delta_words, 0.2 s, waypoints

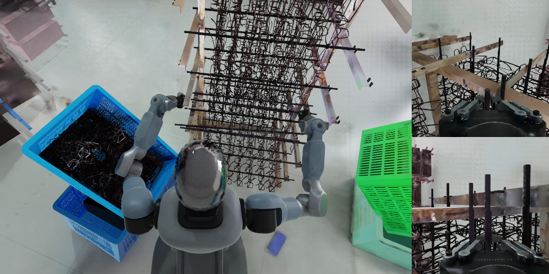R 592 973 859, 16 55 82, -7 84 -54, 12. L -87 979 962, 44 58 69, 9 -79 61, 13. Camera 1676, 2 82 57, 100 -2 0

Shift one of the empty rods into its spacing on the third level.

R right 2 down 6 tipnear 3 tipleft 1 close 12 L right 1 down 3 tipnear 3 tipleft 1 close 13
